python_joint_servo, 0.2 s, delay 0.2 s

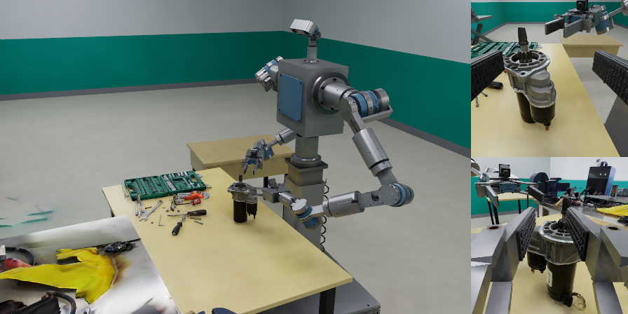R joints 58 -90 -81 -94 103 71 -120, 241 -72 212, 50 86 -5, 86 -50 2, 34. L joints -80 -43 141 -106 47 -38 -57, 257 71 209, 2 -99 -17, -100 -2 0, 91. Camera 951 1671 968, -33 -88 -34, -94 35 0
right.servo_j([1.011, -1.566, -1.412, -1.639, 1.795, 1.243, -2.090])
right.gripper.move(0.034)
left.servo_j([-1.401, -0.747, 2.464, -1.845, 0.825, -0.659, -0.988])
left.gripper.move(0.091)

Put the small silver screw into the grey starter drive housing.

right.servo_j([0.980, -1.544, -1.388, -1.666, 1.823, 1.264, -2.085])
right.gripper.move(0.040)
left.servo_j([-1.401, -0.744, 2.464, -1.841, 0.824, -0.661, -0.989])
left.gripper.move(0.093)
